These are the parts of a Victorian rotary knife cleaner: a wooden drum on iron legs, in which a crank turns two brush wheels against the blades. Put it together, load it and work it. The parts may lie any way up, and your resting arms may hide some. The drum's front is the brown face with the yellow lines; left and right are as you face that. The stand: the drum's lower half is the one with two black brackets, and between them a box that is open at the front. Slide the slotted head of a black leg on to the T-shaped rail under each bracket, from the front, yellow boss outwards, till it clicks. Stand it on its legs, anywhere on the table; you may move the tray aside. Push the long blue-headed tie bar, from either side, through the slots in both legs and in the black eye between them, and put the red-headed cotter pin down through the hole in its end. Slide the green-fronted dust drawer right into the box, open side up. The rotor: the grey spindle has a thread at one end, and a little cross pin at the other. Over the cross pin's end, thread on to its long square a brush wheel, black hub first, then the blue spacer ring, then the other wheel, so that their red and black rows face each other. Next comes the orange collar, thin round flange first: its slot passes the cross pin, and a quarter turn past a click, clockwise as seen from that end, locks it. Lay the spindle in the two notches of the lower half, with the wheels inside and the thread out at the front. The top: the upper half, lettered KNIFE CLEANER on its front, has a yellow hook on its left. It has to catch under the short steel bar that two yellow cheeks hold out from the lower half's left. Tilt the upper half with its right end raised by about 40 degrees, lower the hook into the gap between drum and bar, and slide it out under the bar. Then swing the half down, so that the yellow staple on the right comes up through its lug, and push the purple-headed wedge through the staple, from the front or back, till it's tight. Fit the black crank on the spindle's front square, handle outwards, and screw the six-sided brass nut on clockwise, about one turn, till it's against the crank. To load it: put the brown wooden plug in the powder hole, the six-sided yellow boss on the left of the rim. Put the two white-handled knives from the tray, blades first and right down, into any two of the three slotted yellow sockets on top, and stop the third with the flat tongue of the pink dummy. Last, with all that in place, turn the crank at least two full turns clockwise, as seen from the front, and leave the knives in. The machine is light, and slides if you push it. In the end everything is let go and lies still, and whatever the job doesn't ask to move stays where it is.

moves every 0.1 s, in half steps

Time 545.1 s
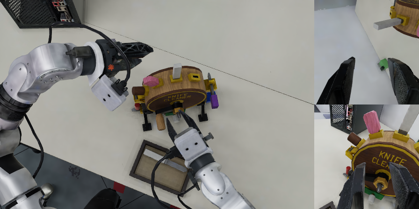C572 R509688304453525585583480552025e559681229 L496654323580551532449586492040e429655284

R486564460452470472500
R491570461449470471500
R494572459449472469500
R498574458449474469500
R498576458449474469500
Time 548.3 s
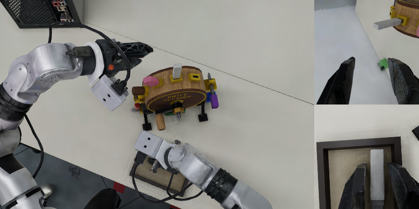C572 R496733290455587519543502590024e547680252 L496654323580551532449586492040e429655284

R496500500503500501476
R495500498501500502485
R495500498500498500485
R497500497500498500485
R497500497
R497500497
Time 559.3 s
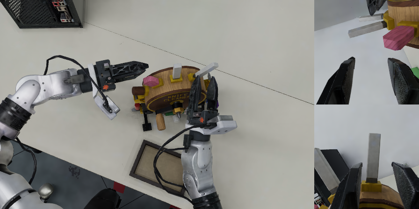C572 R528681324509461592584553514034e534706238 L496673325596509526484596523040e422669281

R500492457509502501500
R500492457509502501500
R501486471511502500500
R503480486511502500500
R506478493509502501500
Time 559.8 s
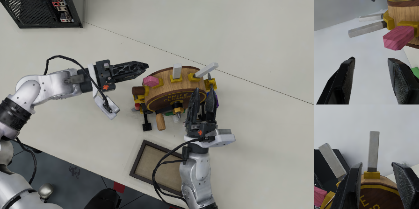C572 R527683318509460591584552515034e534708232 L496673325596509526484596523040e422669281

R505482496506500500500
R505482496506500500500
R505484496506500500500
R506486498
R506488498
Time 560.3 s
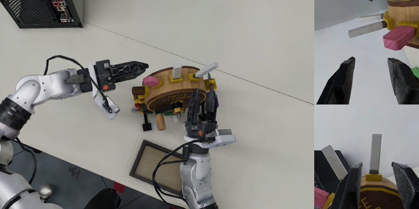C572 R527681318508458591584552516034e535708232 L496673325596509526484596523040e422669281

R506492498
R504496499
hold
hold
hold
R477528470487494499500 L467512505478500494510
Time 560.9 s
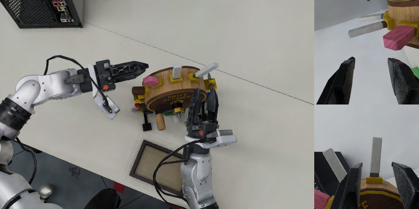C572 R528681317509458590584552516034e535708231 L495673325596509526485596522042e421669281

R455554441473486496500 L434524512456500487510
R432572422465478493500 L426534510441500483516
R421568417464474491500 L439536503439500482512
R425566420467476492506 L454536497437500482517
R428564423467476492506 L463536493437502482511
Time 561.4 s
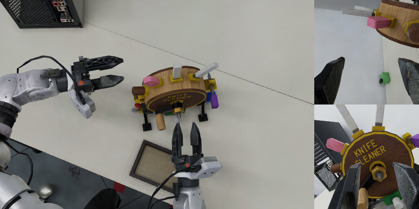C572 R516696300494483598584552514038e540708215 L482680327597509523495598481068e420671280

R436558437472480494505 L468536491437502482516
R444554447474482493500 L468536491437500482511
R454548471479486496500 L471534492437498482506
R461544490483490496500 L475534491436498480500
R474534510490494497500 L478536489434500481500
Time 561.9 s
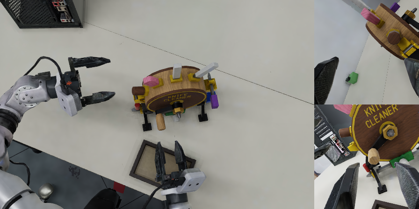C572 R507705293484498599584552515041e540707209 L476687325598507520507578438081e419675278

R483528522493496499500 L478536489435500483500
R489522515 L481536490435500483500
R493518503e486508497 L482538488435500483500
R497514497e490506491 L486538486435500483500
R499510496 L489542483436500485500
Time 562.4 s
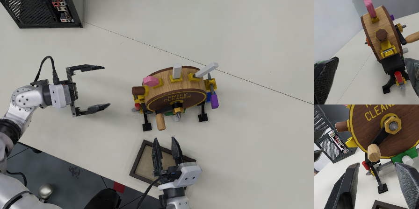C572 R505708296483500598585551515041e538709211 L472694322598502517515539409081e418678276

R497506497 L504542477436500487500
R497508497 L519542471436500487500
R497506497 L539540474451502490500
R497504497 L549540482463500493500
L548534491480500497500
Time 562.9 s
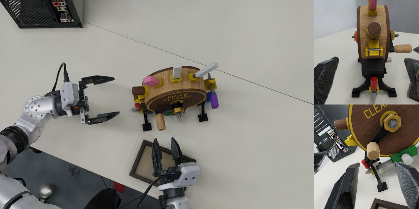C572 R505708296482501598585551514041e538709211 L479700319598499518518503402081e417679275

L545528495490502502500
L526520496
L511516496e503514497
L502514495e498512494
L500508496
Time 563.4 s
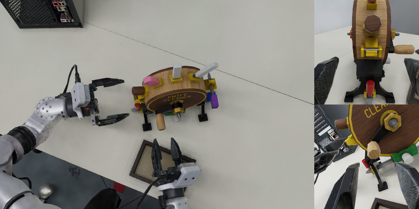C572 R505708295482501598584552515041e538709211 L483702319598499518518500402081e419682276

L500504496
L500508494
L500510496
L500508496
L499504498
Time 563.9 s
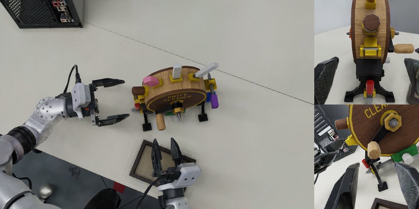C572 R505708295482501598584551515041e538709211 L483703318599500517517501401081e419682276

hold
hold
hold
L524500506
L549500508501502502500
L556500510
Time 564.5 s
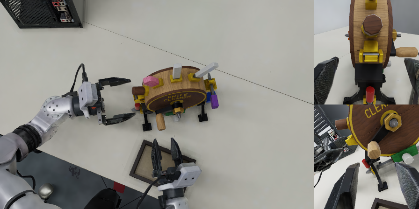C572 R505708295482501598584551515041e538709211 L488703319599500516516500401081e421683277

L549502508
L535502507
L530500505
L523498504
L520498503
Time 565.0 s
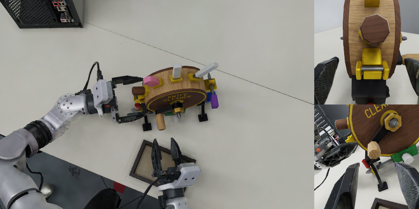C572 R505708295482501598584551515041e538709211 L495704320599502517517500401081e425685280

L512496504
L507496501
L504494500502502499460
L504494500502502499460
L504494500502502499460
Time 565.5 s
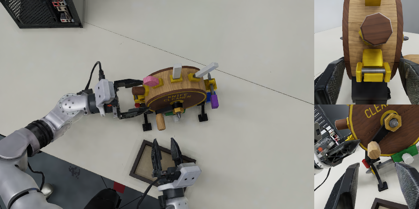C572 R505708295482501598584551515041e538709211 L496704320599502517517500401062e425685280

L504494500502502499460
L504494500500500500460
L504494500500500500460
L504494499
L502496499
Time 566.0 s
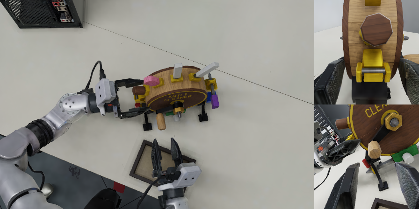C572 R505708295482501598584551515041e538709211 L496704321599503516516500401062e425684280

L502496499
L502496499
L502496499
L502496499
L502496499
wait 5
R499498520
R497496540
R498502548
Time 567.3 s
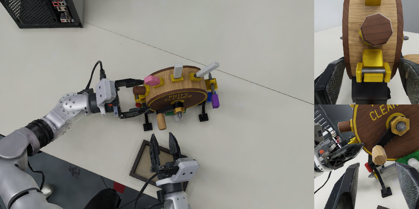C572 R503707299482499598585551516041e537709214 L496704321599503517517500401062e425684280

R502508542
R502508532
R502504525
R502502521
R504502520
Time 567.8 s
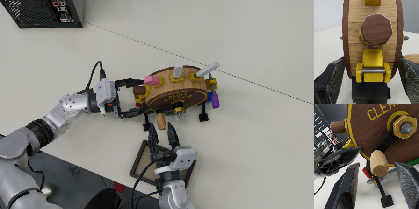C572 R503708305482501598585551515041e536710220 L496704321599503517517500401062e425684280

R503502514
R504500509
R504498505500500500460
R504498505500500500460
R504498505501500502474
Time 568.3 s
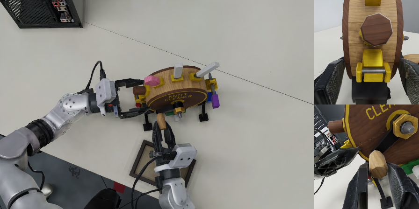C572 R503708306482501598585551515019e535710221 L496704321599503517517500401062e425684280

R504496505501500502482
R503498503500500500482
R503496503500500500482
R503496501
R501496502
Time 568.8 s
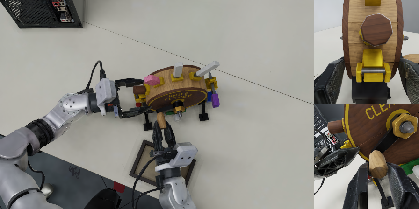C572 R503708306482502598585551515019e536710221 L496704321598503517517500401062e425684280

hold
hold
R500480500
R496460500
R500446500
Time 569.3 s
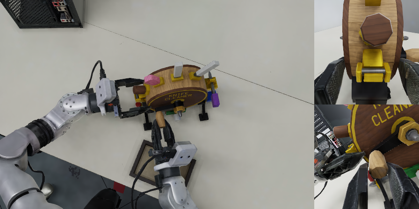C572 R502704306481502598585551515019e537709222 L496704321598503517517500402062e425684280

R507446501
R516450502
R523454504
R532458504
R537464507
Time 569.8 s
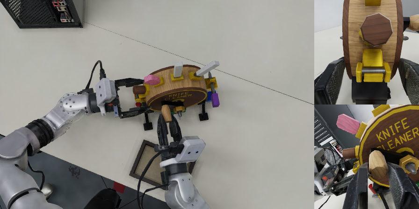C572 R507694307482502598585551515019e542706225 L496704321598503517517500401062e425684280

R544472508
R549478508
R551486510
R554494511
R554504511
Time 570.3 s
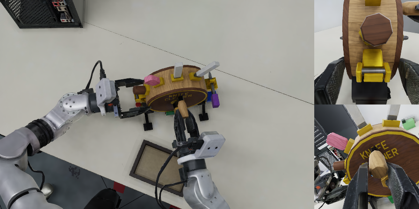C572 R516692309480502598585551516019e547702224 L496704321599503517517500401062e425684280

R556512512
R552522511
R550530512
R544540508
R539548506
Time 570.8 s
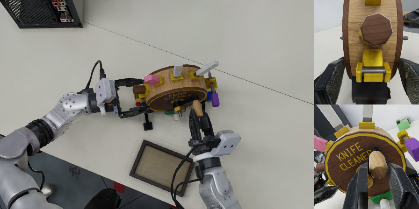C572 R524697310480501598584552516019e548701221 L496704321598503517517500402062e425684280

R527552504
R517552504
R505554502
R497556499e470526495
R485554495e467526494
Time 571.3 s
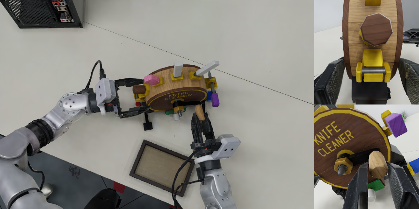C572 R526708311482500598583553515019e544705220 L496704321598503517517500402062e425684280

R476550494
R467540494
R458538493
R451528492
R446518489
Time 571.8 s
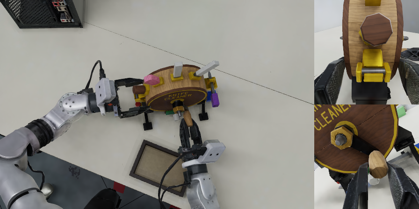C572 R519715309483501598584553514019e538709219 L496704321598503517517500402062e425684280

R444506488
R444496488
R444482490
R444472490
R449460490
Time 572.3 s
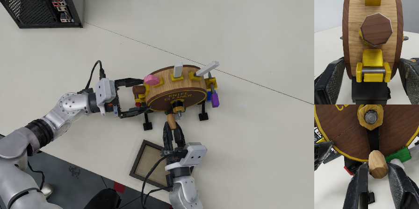C572 R508715307483504598585552513019e534711219 L496704321598503517517500401062e425684280

R456452492
R467444494
R477440496
R488436498
R500440500
